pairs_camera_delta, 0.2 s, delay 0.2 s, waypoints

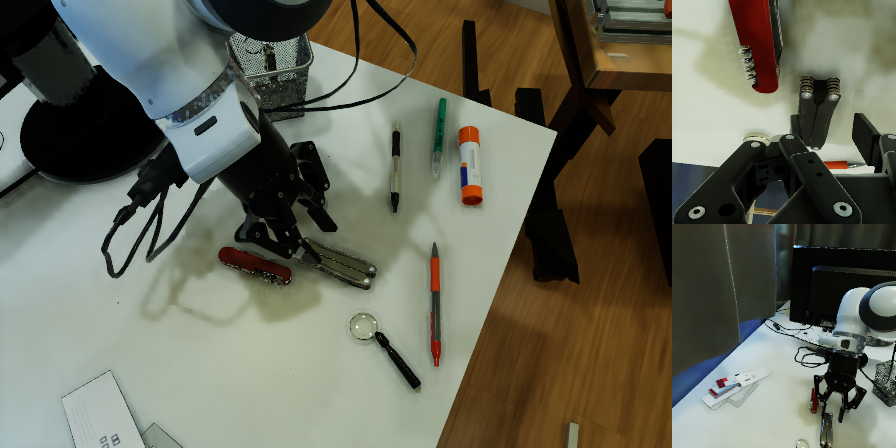R -21 19 565, 48 64 60, 40 -77 50, 44. Camera 544, 0 -46 -89

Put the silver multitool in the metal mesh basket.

position x=-4 y=+9 z=+8 rotation rx=-0.6 ry=-0.3 rz=+0.8 grip=+1
